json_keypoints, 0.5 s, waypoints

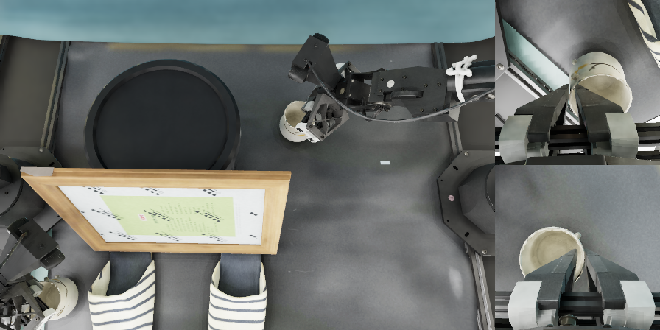R 183 -108 58, 30 41 -86, 85 -52 4, 7. L -168 377 58, 6 4 -100, -63 -77 -7, 4. Camera -128 -2 681, 29 2 -96, 1 -100 -1
{"right": {"points": [147.7, -157.8, 161.0, 172.1, -101.4, 57.1, 194.8, -115.4, 58.2]}, "left": {"points": [-175.3, 371.5, 177.7, -175.6, 367.4, 57.1, -160.4, 385.9, 58.9]}}

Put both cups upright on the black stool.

{"right": {"points": [146.3, -159.8, 180.3, 173.0, -106.0, 75.9, 190.0, -116.4, 76.8]}, "left": {"points": [-177.0, 370.4, 198.3, -175.7, 368.2, 78.0, -163.1, 383.6, 79.5]}}
